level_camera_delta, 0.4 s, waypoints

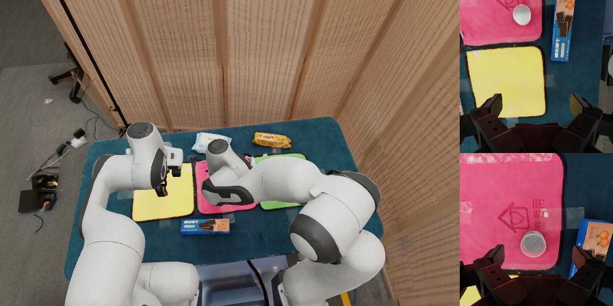R -49 1047 478, -1 100 0, 11 0 -99, 85. L -246 884 429, -1 100 1, 5 1 -100, 85. Camera 1194, -1 85 53, 100 1 0

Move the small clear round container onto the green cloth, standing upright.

R464615505499498499500
